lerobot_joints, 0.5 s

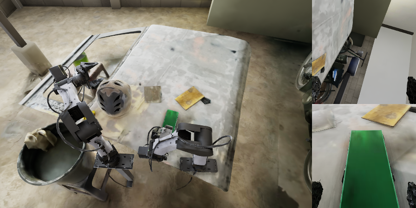R joints 85 100 40 -46 64 111, 169 -51 57, 89 -22 -41, -26 -97 -4, 94. L joints 38 93 75 -27 79 -59, 385 324 292, 71 -69 -14, 26 7 96, 94. Camera -192 -3 935, 52 2 -85, 5 -100 1
{"right_j1.pos": 85.0, "right_j2.pos": 100.2, "right_j3.pos": 39.6, "right_j4.pos": -46.4, "right_j5.pos": 63.9, "right_j6.pos": 111.3, "right_grip.pos": 100, "left_j1.pos": 38.5, "left_j2.pos": 93.0, "left_j3.pos": 75.2, "left_j4.pos": -27.2, "left_j5.pos": 78.5, "left_j6.pos": -58.8, "left_grip.pos": 100}

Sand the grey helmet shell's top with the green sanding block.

{"right_j1.pos": 85.1, "right_j2.pos": 106.9, "right_j3.pos": 37.0, "right_j4.pos": -38.0, "right_j5.pos": 63.7, "right_j6.pos": 109.9, "right_grip.pos": 100, "left_j1.pos": 38.5, "left_j2.pos": 93.0, "left_j3.pos": 75.2, "left_j4.pos": -27.2, "left_j5.pos": 78.5, "left_j6.pos": -58.8, "left_grip.pos": 100}
